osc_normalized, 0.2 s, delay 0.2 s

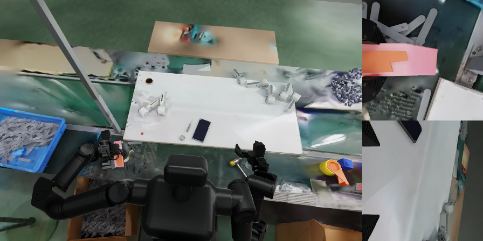R 382 -353 123, 81 18 -56, 25 -97 5, 108. L 259 414 12, 11 2 -99, 34 -94 1, 48. Camera -113 2 1251, 47 3 -88, 9 -100 1

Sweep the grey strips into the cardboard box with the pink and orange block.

[0.000, 0.000, 0.000, 0.000, 0.000, 0.000, -1.00, -0.047, 0.168, -0.005, 0.002, 0.000, 0.211, 0.34]
